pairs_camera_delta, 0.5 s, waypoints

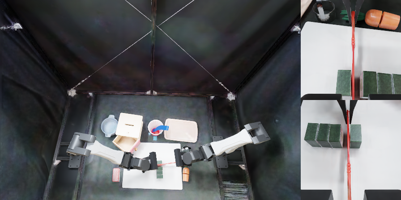R 181 380 1146, -62 40 67, -8 -89 45, 6. L 12 404 1154, 74 23 63, 11 88 -45, 4. Camera 1246, 1 -44 -90

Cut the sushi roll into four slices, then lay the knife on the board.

R: position x=-2 y=-31 z=-33 rotation rx=+0.7 ry=-1.5 rz=+0.0 grip=-6 | L: position x=-4 y=-31 z=-31 rotation rx=+0.4 ry=-0.1 rz=+0.3 grip=-4
